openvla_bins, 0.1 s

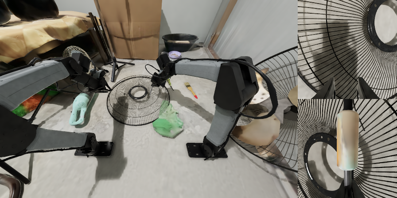R 29 -106 622, -48 25 84, 81 49 31, 5. L -262 -57 534, 33 28 90, 93 -25 -27, 25. Camera 548, -1 -62 -78

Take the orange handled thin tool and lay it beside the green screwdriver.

133 126 131 128 129 125 0 125 128 131 129 124 126 68
